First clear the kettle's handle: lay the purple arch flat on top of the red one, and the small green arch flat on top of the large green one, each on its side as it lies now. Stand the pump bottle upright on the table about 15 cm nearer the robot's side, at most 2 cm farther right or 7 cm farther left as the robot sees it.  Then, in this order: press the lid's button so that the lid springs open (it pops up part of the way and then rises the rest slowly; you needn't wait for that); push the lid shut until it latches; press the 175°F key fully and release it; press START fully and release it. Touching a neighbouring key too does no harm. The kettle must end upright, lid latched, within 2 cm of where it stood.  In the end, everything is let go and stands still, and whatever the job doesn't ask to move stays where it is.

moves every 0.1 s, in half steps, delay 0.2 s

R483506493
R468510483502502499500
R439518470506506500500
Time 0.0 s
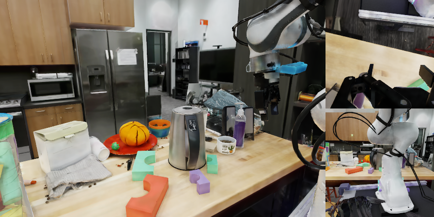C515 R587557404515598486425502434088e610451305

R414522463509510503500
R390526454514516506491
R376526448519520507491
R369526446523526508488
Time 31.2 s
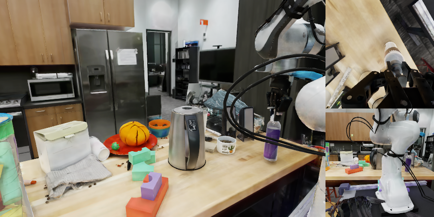C515 R600562420500600499492499400027e593446312

R498506501
R498514501
R498520501
R498526501
R499524502
R499520504
R501514502
R501510502
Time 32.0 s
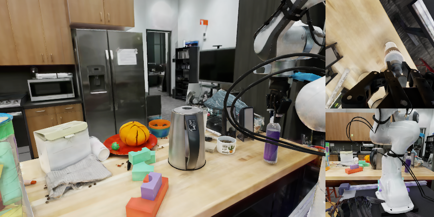C515 R600564420500600498492498400027e593446314

R501508502506500500535
R499508502506500500535
R500506500504500501535
R499506496502500499525
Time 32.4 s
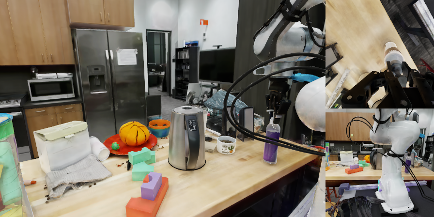C515 R600564420500600499492499400037e593446314

R501482496502500499515
R501460496502500499506
R499422496
R500392492
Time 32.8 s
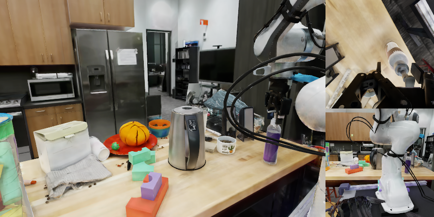C515 R600564421500600500492500400062e593446313

R461386489496506501500
R423394488496512501500
R381426486496530501487
R352454486494546502487
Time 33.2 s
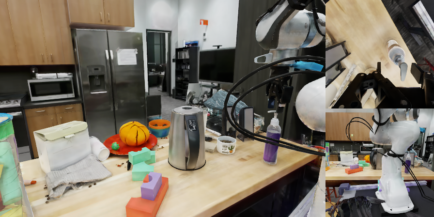C515 R599552421501600502491502400062e593448307

R343476485493562504477
R345484484493572504487
R354486486492580507475
R359486488492584507485
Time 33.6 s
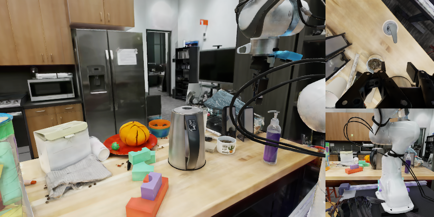C515 R579545421502600504468505406042e591450302

R361486490492586507473
R360488492489586505482
R360488492489584505482
R358488493487584506491
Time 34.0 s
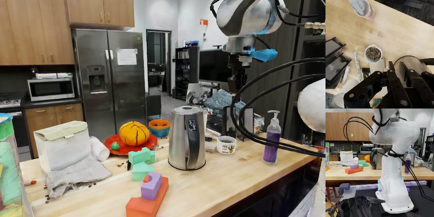C515 R560543420502600506431505428013e587450302

R363486496487578506493
R367486494487574506500
R373488495487564506500
R379488493485554505500
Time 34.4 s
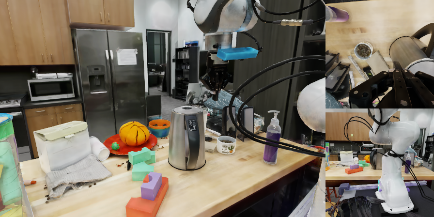C515 R540541419502600506407504463000e583449306

R395496492485542505500
R408502494485532505500
R438506494485520505500
R460506493485510505500
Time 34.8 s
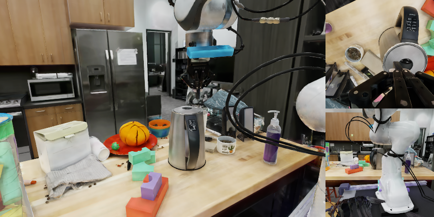C515 R523539419502600507400503491000e579447311

R477504492487504504500
R483502493489502503500
R484502490489502503500
R484500488489502503500
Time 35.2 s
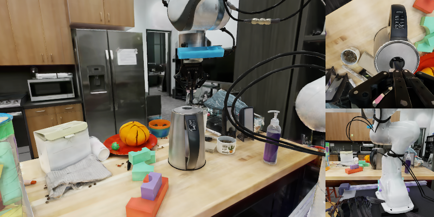C515 R520540420502600505400502495000e578447315

R486500489490500503500
R490500495492500502500
R495500497
hold
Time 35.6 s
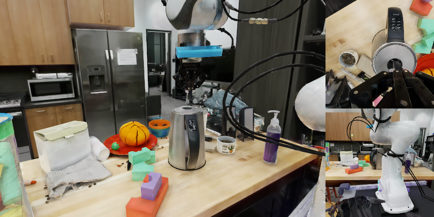C515 R519540419500600502400501496000e577447316

hold
hold
hold
hold
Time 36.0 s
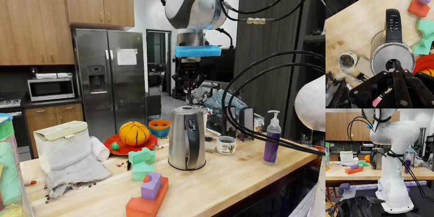C515 R518540419500600500400500496000e577446317

R499516504
R497532509
R497542511502498499500
R496546514
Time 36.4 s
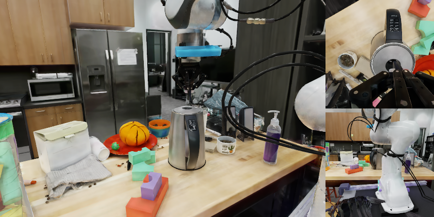C515 R518540418500600499400500495000e577446317

R498546515
R502544514
R504542513
R503540511506500498500
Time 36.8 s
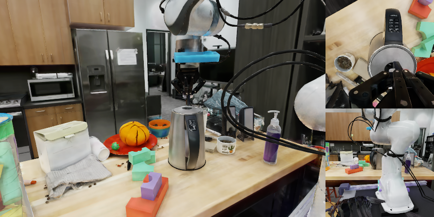C515 R517545419500600497400500495000e576446320

R503530511506500498500
R503522511508500498500
R505518511508500498500
R505520511508500498500
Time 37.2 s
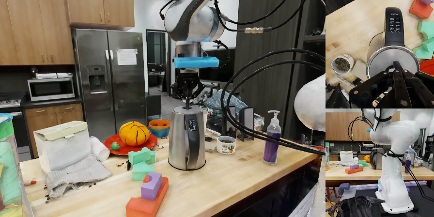C515 R517548419499600497400499495000e576446322

R507522510508500498500
R507522510506500498500
R507504510506500498500
R507486510
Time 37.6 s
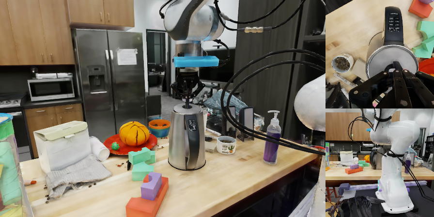C515 R517548419499600498400499494000e576446322

R508462519
R509440524
R512440538
R513448548
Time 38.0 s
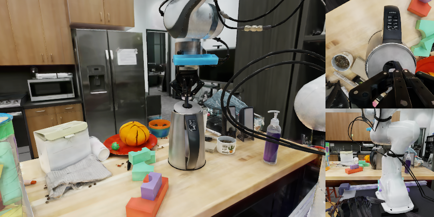C515 R516545420499600498400499494000e576446322

R514468540503500495500
R513488528
R511498515
R510502512500498494500
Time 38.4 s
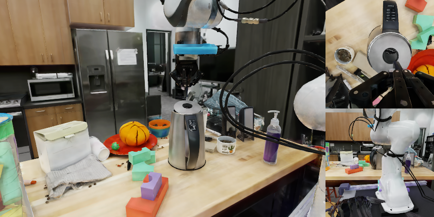C515 R516538425498600500400498495000e576445323

R511502509502498493500
R511500509503498495500
R508500506
R503500503
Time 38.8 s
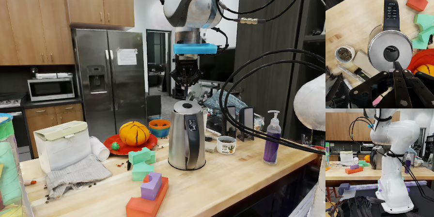C515 R517538426499600499400499494000e576445324

hold
hold
hold
hold
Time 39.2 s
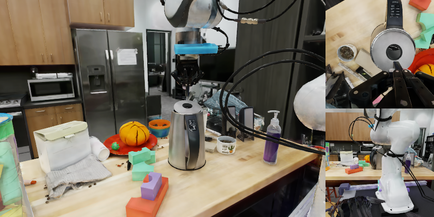C515 R517538427500600500400500494000e577445325

hold
hold
hold
hold
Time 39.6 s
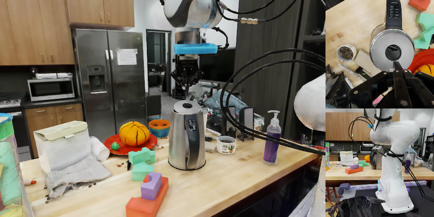C515 R517538426500600500400500494000e577445325

R500512515
R500526527
R499540530
R496550528
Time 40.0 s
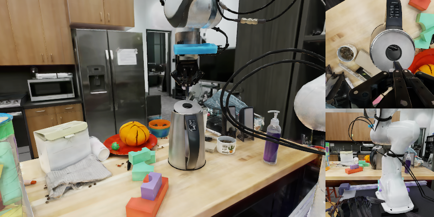C515 R517539427501600500400501494000e577445326

R494550523
R496546514
R497540509
R499536504
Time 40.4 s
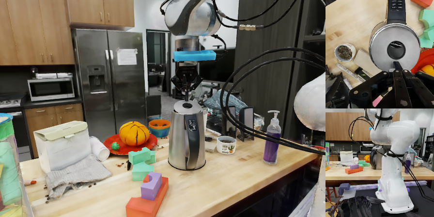C515 R517545430500600498400500494000e577445331

R498540501
R500546500
R499542498
R499538498
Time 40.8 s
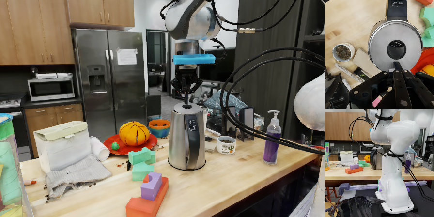C515 R517547431500600499400500494000e577445333

R501534496
R501532496
R501530496
R500528494
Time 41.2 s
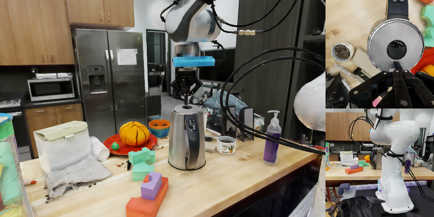C515 R517548431500600500400500494000e577445334

R502524493
R503520495
R503514495
R503514495
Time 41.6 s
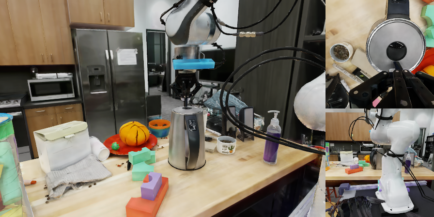C515 R517550431500600500400500494000e577445334

R504492493
R503472489
R505452463
R508432437
R512436394
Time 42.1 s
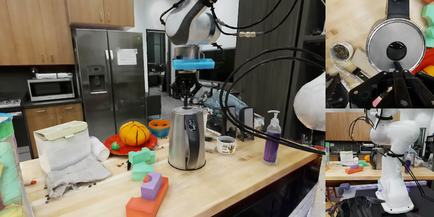C515 R517549430500600500400500494000e577445332

R518446361
R525464346
R530474345
R529496376
